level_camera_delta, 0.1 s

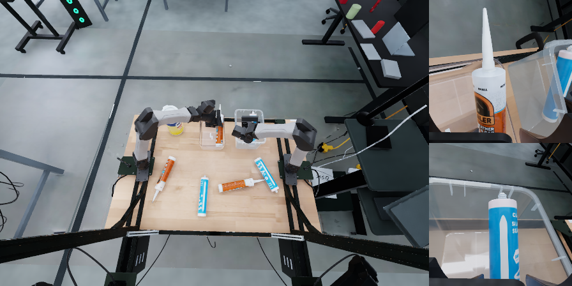R 262 955 515, 31 55 77, 94 -28 -18, 58. L 39 943 543, 61 73 31, 79 -55 -26, 58. Camera 1052, 1 91 41, 100 -2 0

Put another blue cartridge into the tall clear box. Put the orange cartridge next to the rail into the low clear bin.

R495432464487486513501 L446485456511536519499
